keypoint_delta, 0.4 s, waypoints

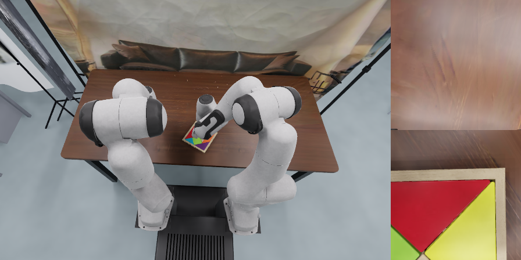R 71 1073 593, 1 100 -1, 53 1 85, 78. L -211 1008 590, -1 100 0, -23 0 97, 77. Camera 1125, 2 88 48, 100 -2 0

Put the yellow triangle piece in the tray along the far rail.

R519392464501500501501499501 L500500500499500504501500495
